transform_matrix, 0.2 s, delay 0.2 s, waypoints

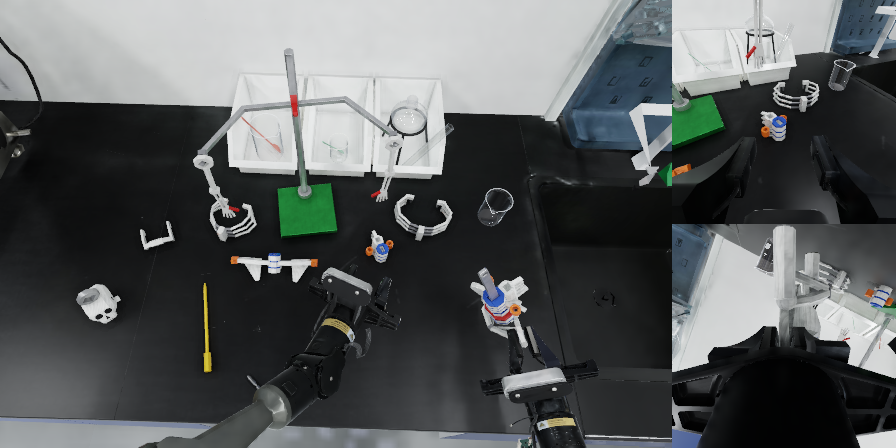R 349 -301 147, 97 8 -21, -16 89 -42, 8. L 455 -61 104, 84 -40 -36, -41 -91 4, 47. Camera 170 -13 839, 47 2 -88, 4 -100 0
right matrix: -0.154 -0.163 0.974 0.349 -0.441 0.894 0.080 -0.301 -0.884 -0.417 -0.210 0.147; gripper: 0.008
left matrix: 0.343 -0.413 0.844 0.455 -0.114 -0.910 -0.399 -0.061 0.932 0.040 -0.359 0.104; gripper: 0.047

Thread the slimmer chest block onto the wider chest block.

right matrix: -0.149 -0.167 0.975 0.349 -0.445 0.891 0.085 -0.301 -0.883 -0.421 -0.207 0.147; gripper: 0.000
left matrix: 0.318 -0.430 0.845 0.479 -0.124 -0.902 -0.413 -0.066 0.940 0.027 -0.340 0.077; gripper: 0.046
